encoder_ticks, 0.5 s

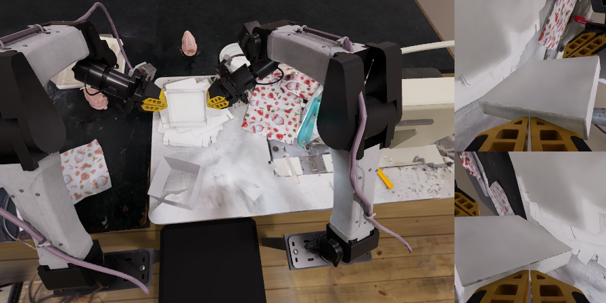R joints 17 133 107 -62 -57 21, 389 1 99, -24 81 -54, -17 -58 -80, 0. L joints -1 134 108 -86 59 9, 387 125 108, -20 -85 -48, 18 -52 84, 0. Camera 50 8 572, 38 -8 -92, -9 -99 5
2244,3565,3268,1340,1401,2290,0,2042,3574,3272,1066,2720,2150,0

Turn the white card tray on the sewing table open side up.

2247,3632,3306,1350,1367,2284,0,2043,3626,3283,1118,2714,2096,0
